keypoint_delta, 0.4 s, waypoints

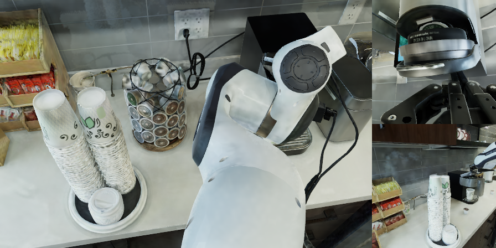R 262 487 590, 27 59 76, -94 0 33, 5. Camera 865, 0 78 63, 100 0 0

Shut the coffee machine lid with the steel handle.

R534542459484499510457499506
